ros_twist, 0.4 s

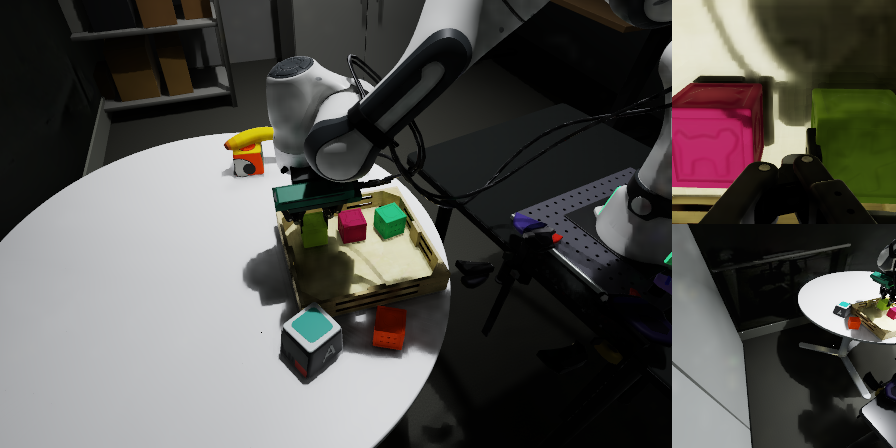R 574 -312 51, 0 -1 -100, 98 -21 0, 48. Camera 801 263 653, -31 -65 -70, -90 44 0

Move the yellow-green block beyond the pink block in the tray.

twist: {linear: {x: -0.001, y: 0.002, z: -0.019}, angular: {x: 0.00, y: 0.00, z: 0.00}}
gripper: {position: 0.008}
